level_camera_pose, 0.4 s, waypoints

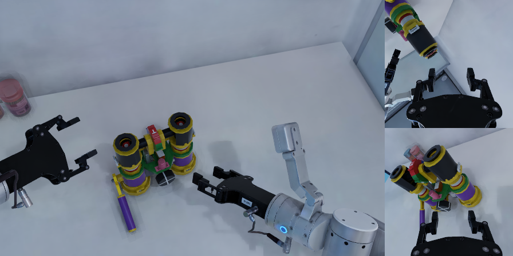R 34 647 311, -72 37 59, 69 53 49, 49. L -178 523 314, 56 42 72, -44 -58 68, 50. Camera 744, 0 84 54, 100 0 0
R508662328428537559569553549049 L455631328556542572456442568050

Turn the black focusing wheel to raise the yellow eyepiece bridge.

R518652329432543559573528563051 L456631328556542572456442568050
